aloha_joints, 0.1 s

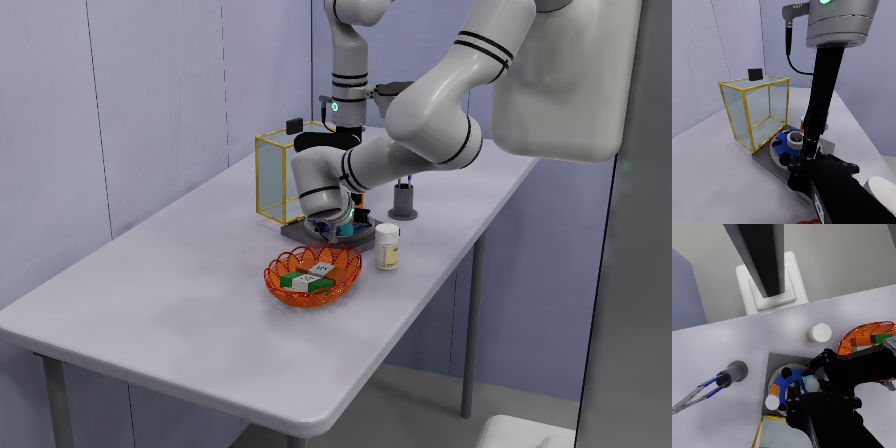R joints 88 111 -144 -52 -99 -73 81, 314 15 83, 0 -1 -100, 22 97 -1, 42. L joints -18 -105 118 55 66 53 -72, 314 23 51, 20 -84 -50, -97 -23 0, 22. Camera -151 1232 592, 34 -85 -39, -93 -37 1
[-0.322, -1.834, 2.052, 0.953, 1.158, 0.920, -1.259, 0.35, 1.528, 1.942, -2.517, -0.907, -1.724, -1.281, 1.409, 0.65]

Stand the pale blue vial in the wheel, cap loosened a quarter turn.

[-0.322, -1.834, 2.052, 0.953, 1.158, 0.920, -1.259, 0.26, 1.529, 1.938, -2.515, -0.911, -1.723, -1.277, 1.409, 0.69]
